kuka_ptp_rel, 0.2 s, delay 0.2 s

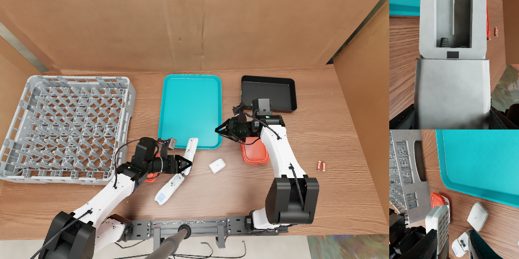R joints -1 97 72 -53 -52 16, 348 -135 174, 19 77 -61, -11 -60 -79, 22. L joints -25 78 35 -4 46 -37, 235 4 131, 11 -85 -51, -19 -52 83, 53. Camera 54 -33 945, 37 0 -93, -4 -100 -1

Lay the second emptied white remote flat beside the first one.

R: PTP_REL {A1 0.48, A2 0.67, A3 3.12, A4 -4.64, A5 7.45, A6 -2.26}
R: GRIP(21.5)
L: PTP_REL {A1 -4.82, A2 -1.63, A3 1.48, A4 -6.31, A5 -7.01, A6 3.40}
L: GRIP(12.2)
